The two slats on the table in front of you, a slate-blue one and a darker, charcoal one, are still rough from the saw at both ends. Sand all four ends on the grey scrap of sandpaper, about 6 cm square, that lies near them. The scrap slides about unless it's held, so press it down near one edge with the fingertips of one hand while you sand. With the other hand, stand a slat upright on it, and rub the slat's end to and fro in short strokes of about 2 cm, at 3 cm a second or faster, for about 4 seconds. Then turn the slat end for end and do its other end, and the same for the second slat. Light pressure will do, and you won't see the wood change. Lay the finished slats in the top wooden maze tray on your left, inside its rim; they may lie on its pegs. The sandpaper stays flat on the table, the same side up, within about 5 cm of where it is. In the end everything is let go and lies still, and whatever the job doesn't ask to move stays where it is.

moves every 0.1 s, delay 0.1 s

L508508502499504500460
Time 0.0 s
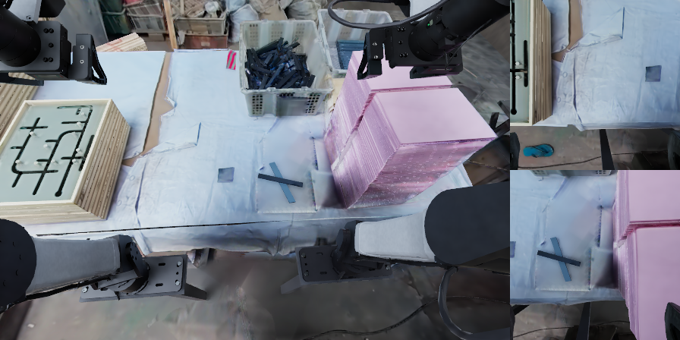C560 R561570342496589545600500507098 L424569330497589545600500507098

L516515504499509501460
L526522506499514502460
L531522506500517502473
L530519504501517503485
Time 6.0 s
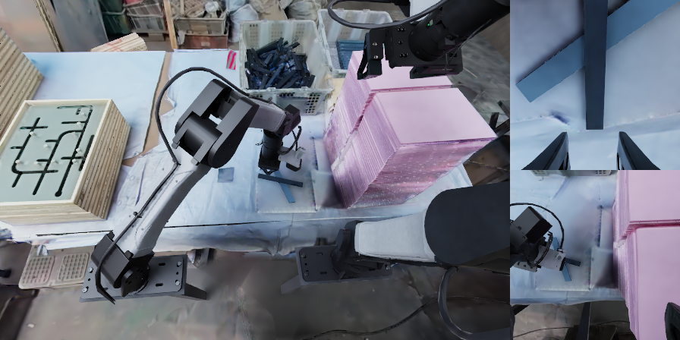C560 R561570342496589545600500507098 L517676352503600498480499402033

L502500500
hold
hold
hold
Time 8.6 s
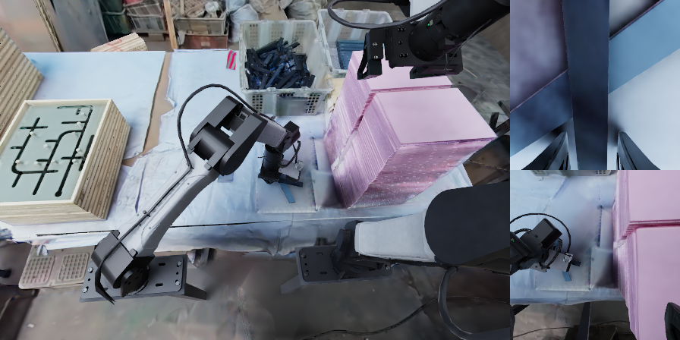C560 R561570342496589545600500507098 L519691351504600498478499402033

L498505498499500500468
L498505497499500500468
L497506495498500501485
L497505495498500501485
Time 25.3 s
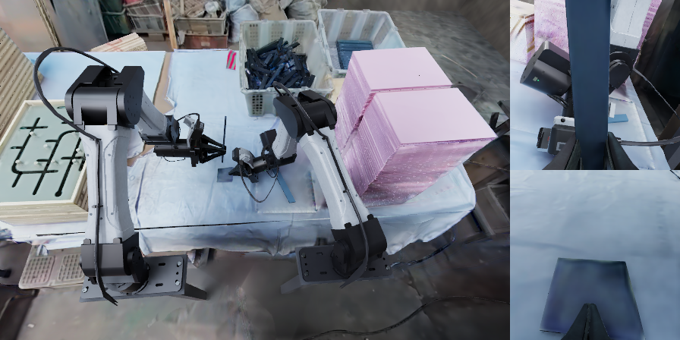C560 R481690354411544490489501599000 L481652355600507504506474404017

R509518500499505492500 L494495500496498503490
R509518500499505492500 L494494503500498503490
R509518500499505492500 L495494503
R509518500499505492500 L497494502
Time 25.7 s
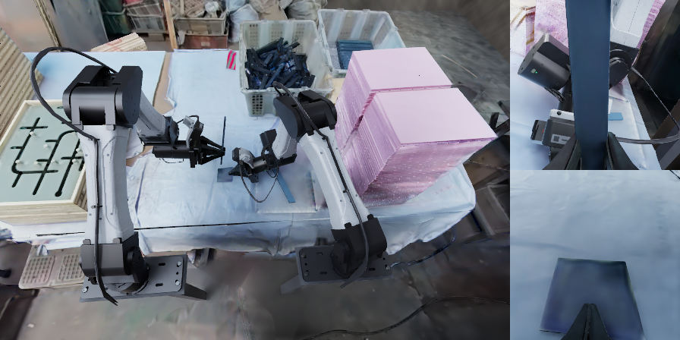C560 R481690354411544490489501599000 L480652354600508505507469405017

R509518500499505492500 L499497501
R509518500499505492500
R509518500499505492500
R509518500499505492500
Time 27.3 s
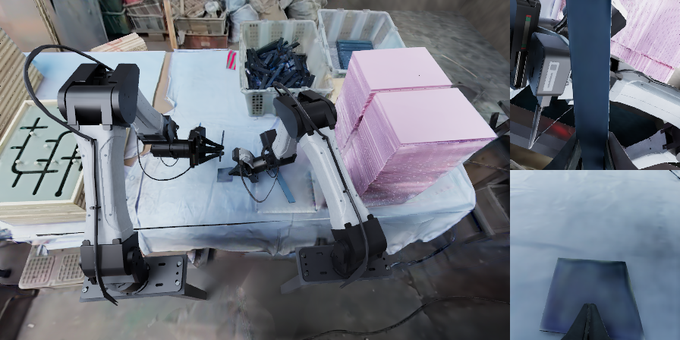C560 R481690354411544490489501599000 L479651353599510505506412547017

R509518500499505492500 L500500503418492495490
R509518500499505492500 L500500499417493495490
R509518500499505492500 L500501500434494496490
R509518500499505491500 L500503503453496497490
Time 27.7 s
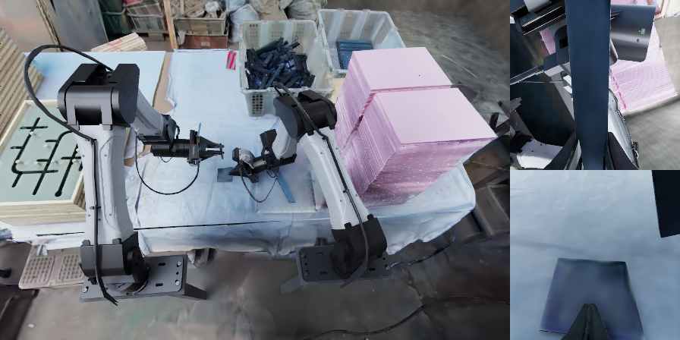C560 R481690354411544490489500599000 L479651353599510505498470595017

R509518500499505491500 L500503504472497498490
R509518500499505492500 L500503504484498499490
R509518500499505492500 L500503502490499499490
R509518500499505492500 L500503499492500499490
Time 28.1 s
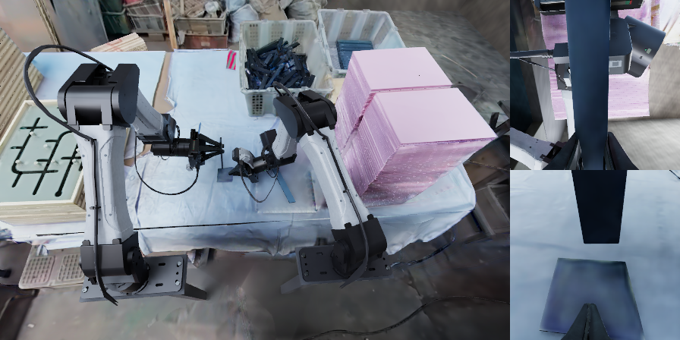C560 R481690354411544490489500599000 L479651354599510506495497600017

R509518500499505492500 L500503499495500499490
R509518500499505492500 L500503502
R509518500499505492500 L500503503
R509518500499505491500 L500503502
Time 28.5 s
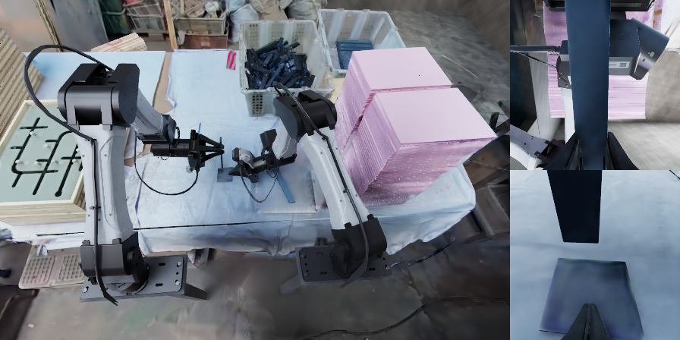C560 R481690354411544490489500599000 L479651354599510505494502600017

R509518500499505492500 L500503500
R509518500499505492500 L500504499
R509518500499505492500 L500504498
R509518500499505492500 L500503498
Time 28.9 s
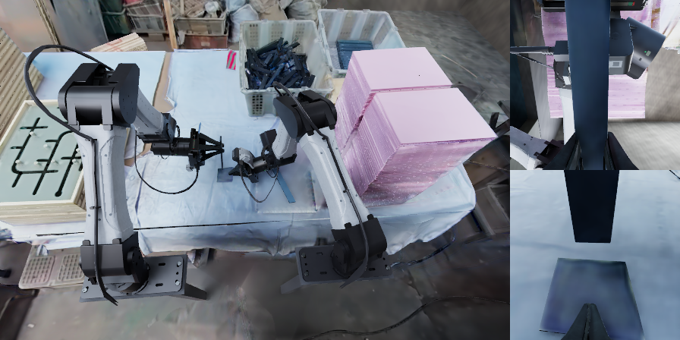C560 R481690354411544490489500599000 L479651355599510505494501600017

R509518500499505491500
R509518500499505491500
R509518500499505492500
R509518500499505492500 L502514498
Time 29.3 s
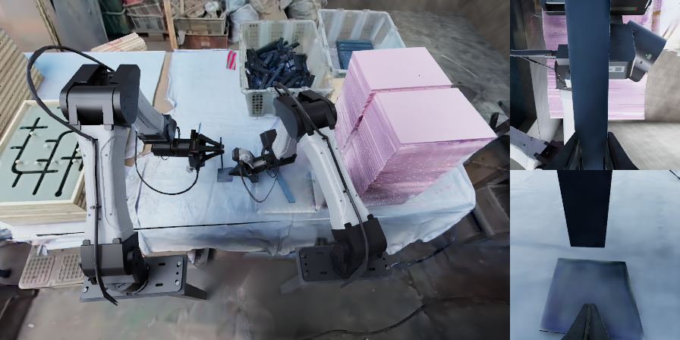C560 R481690354411544490489500599000 L479651354599510505494502600017

R509518500499505491500 L504529496501501500490
R509518500499505491500 L504533492
R509518500499505492500 L504528491497501500490
R509518500499505492500 L503519492
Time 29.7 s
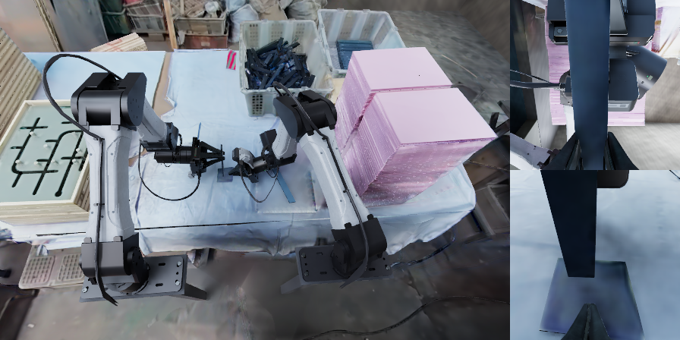C560 R481690354411544490489500599000 L479660353599510505494503600017

R509518500499505491500 L503516490
R509518500499505491500 L503513498
R509518500499505492500 L503515505
R509518500499505492500 L502514513500501503490
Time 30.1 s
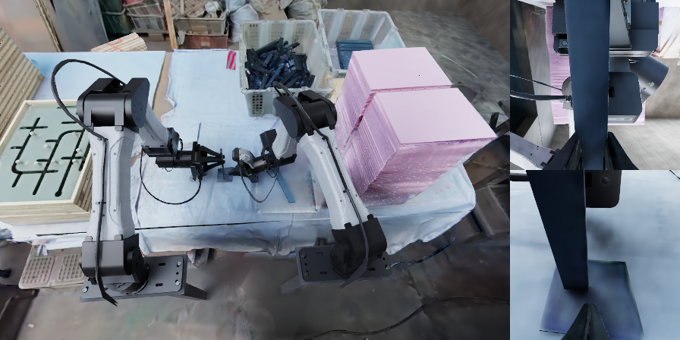C560 R481690354411544490489500599000 L479662352600506506494503600017

R509518500499505491500 L502513519501501506490
R509518500499505491500 L503511506503501507490
R509518500499505492500 L504509492503501508490
R509518500499505492500 L504511480501501508490
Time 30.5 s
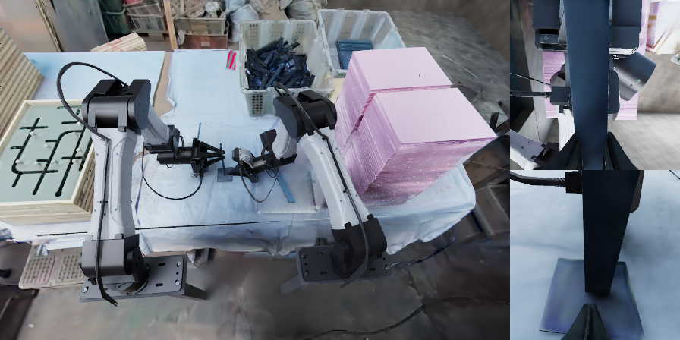C560 R481690354411544490489500599000 L479662356600502506494503600017

R509518500499505491500 L505511474499501508490
R509518500499505491500 L504513486497501508490
R509518500499505492500 L504516499495501508490
R509518500499505492500 L503515510495501508490
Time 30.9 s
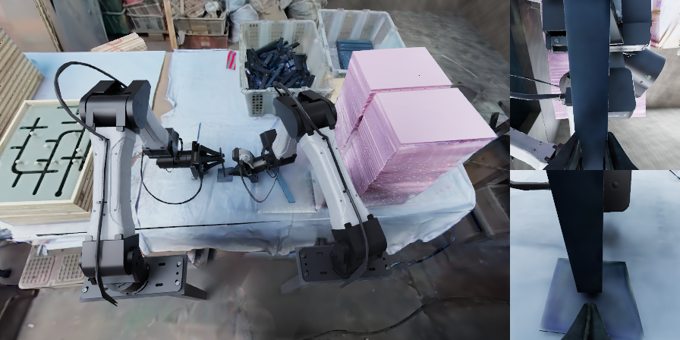C560 R481690354411544490489500599000 L479662353600502507493499600017

R509518500499505491500 L503514516497501508490
R509518500499505491500 L504511504500502508490
R509518500499505492500 L504509490502502508490
R509518500499505492500 L505510479503502508490
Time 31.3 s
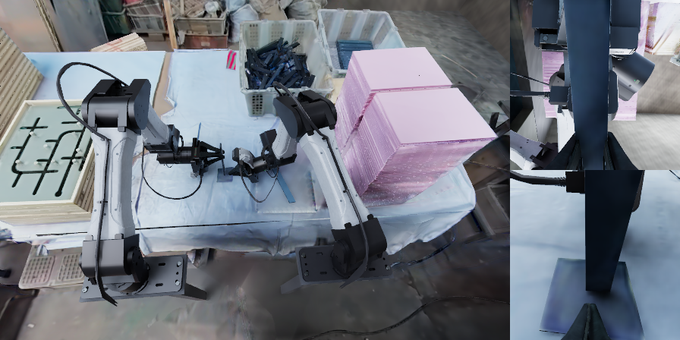C560 R481690354411544490489500599000 L479662357600503506493505600017

R509518500499505491500 L505511473502502508490
R509518500499505491500 L504513485499501507490
R509518500499505492500 L504515499497501507490
R509518500499505492500 L504514509495501508490
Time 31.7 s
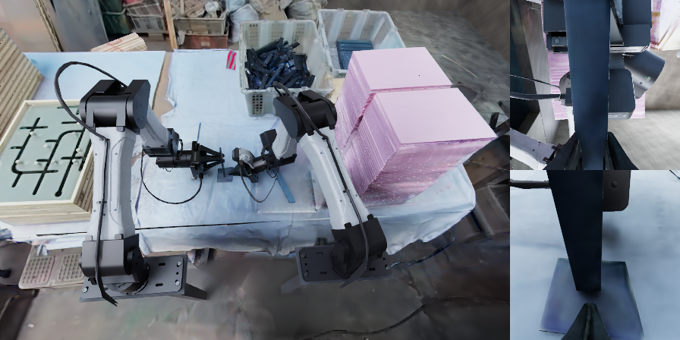C560 R481690354411544490489500599000 L479662353600503507493499600017

R509518500499505491500 L503513515497501508490
R509518500499505491500 L504511504499502508490
R509518500499505492500 L505509490501502508490
R509518500499505492500 L505510479502502507490
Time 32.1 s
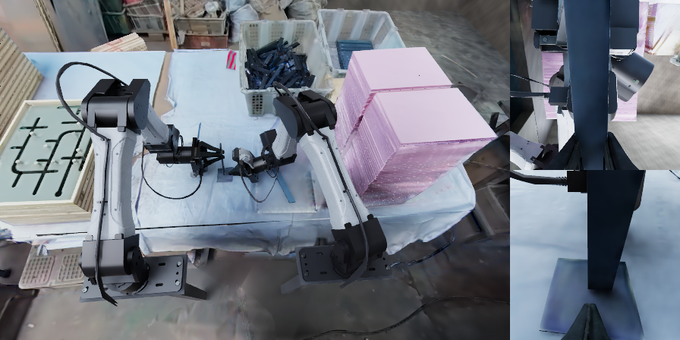C560 R481690354411544490489500599000 L479662357600504507493504600017

R509518500499505491500 L506511472501502507490
R509518500499505491500 L505513484499501507490
R509518500499505492500 L504515498496501507490
R509518500499505492500 L504514508493501507490
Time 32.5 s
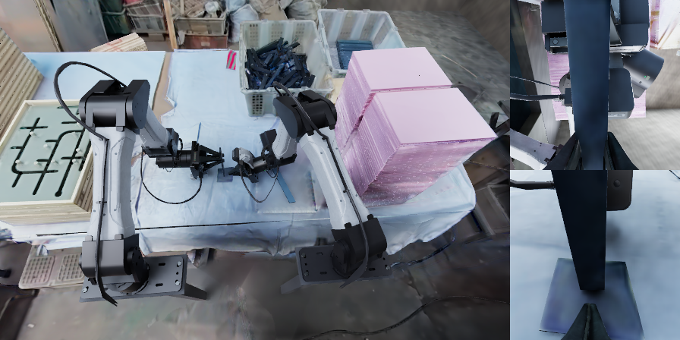C560 R481690354411544490489500599000 L479662354600503507493498600017

R509518500499505491500 L504513515495502508490
R509518500499505491500 L505511503498502508490
R509518500499505492500 L505509490504502508490
R509518500499505492500 L506510478504502507490
